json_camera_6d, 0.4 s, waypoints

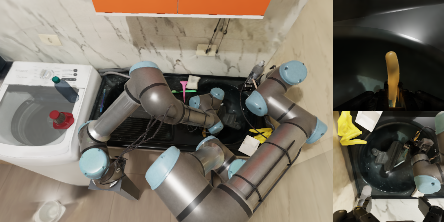R 397 -96 864, 2 7 100, -100 -6 2, 87. L 248 131 1195, -10 74 66, -96 -26 14, 19. Camera 1039, 1 -51 -86
{"right": {"position": [0.397, -0.096, 0.864], "rotation": [-0.059, 0.996, -0.070, -0.998, -0.057, 0.023], "gripper": 0.087}, "left": {"position": [0.248, 0.131, 1.195], "rotation": [-0.271, 0.621, -0.735, -0.957, -0.256, 0.137], "gripper": 0.019}}

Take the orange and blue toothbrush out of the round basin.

{"right": {"position": [0.397, -0.096, 0.864], "rotation": [-0.059, 0.996, -0.070, -0.998, -0.058, 0.023], "gripper": 0.087}, "left": {"position": [0.238, 0.097, 1.153], "rotation": [-0.219, 0.706, -0.673, -0.973, -0.210, 0.096], "gripper": 0.000}}
